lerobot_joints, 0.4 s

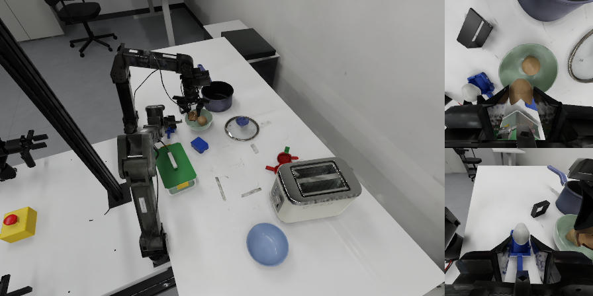R joints 74 117 78 5 5 -4, 175 236 64, 31 78 -54, 95 -31 9, 34. L joints -16 98 86 -77 4 -68, 299 207 91, -2 -7 -100, 80 -59 3, 48. Camera 123 -568 798, 24 58 -78, 92 -39 0
{"right_j1.pos": 73.9, "right_j2.pos": 116.6, "right_j3.pos": 77.9, "right_j4.pos": 5.4, "right_j5.pos": 5.4, "right_j6.pos": -4.4, "right_grip.pos": 39, "left_j1.pos": -15.7, "left_j2.pos": 97.6, "left_j3.pos": 85.9, "left_j4.pos": -76.9, "left_j5.pos": 3.7, "left_j6.pos": -68.3, "left_grip.pos": 54}

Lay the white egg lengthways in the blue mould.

{"right_j1.pos": 73.9, "right_j2.pos": 118.9, "right_j3.pos": 75.8, "right_j4.pos": 9.2, "right_j5.pos": 5.4, "right_j6.pos": -4.4, "right_grip.pos": 0, "left_j1.pos": -15.9, "left_j2.pos": 98.4, "left_j3.pos": 81.0, "left_j4.pos": -70.8, "left_j5.pos": 4.2, "left_j6.pos": -69.7, "left_grip.pos": 5}
